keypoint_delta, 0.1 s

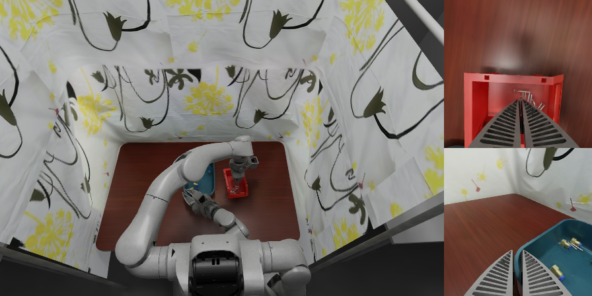R -173 1227 530, -65 46 60, 64 -9 76, 12. L 90 1239 602, -1 100 0, 23 0 -97, 2. Camera 1289, 1 83 55, 100 -1 0

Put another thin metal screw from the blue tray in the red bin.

R500500500503500503497500496 L499512500499501502502501494
